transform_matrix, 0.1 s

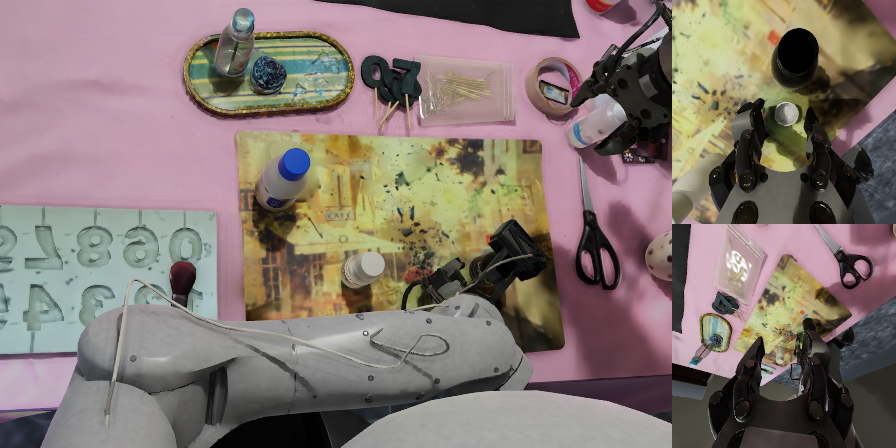R 414 -300 227, 2 -2 -100, -82 -57 0, 51. L 244 -209 22, 34 -41 -85, -77 -64 0, 51. Camera 157 210 849, 21 -29 -93, -8 -96 28
right matrix: 0.574 -0.819 0.015 0.414 -0.819 -0.574 -0.021 -0.300 0.026 0.000 -1.000 0.227; gripper: 0.051
left matrix: 0.546 -0.766 0.338 0.244 -0.650 -0.643 -0.405 -0.209 0.528 0.001 -0.849 0.022; gripper: 0.051

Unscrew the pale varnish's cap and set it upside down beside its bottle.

right matrix: 0.573 -0.819 0.019 0.416 -0.819 -0.574 -0.029 -0.302 0.035 0.001 -0.999 0.227; gripper: 0.052
left matrix: 0.546 -0.766 0.339 0.244 -0.650 -0.643 -0.406 -0.209 0.528 0.002 -0.849 0.022; gripper: 0.052
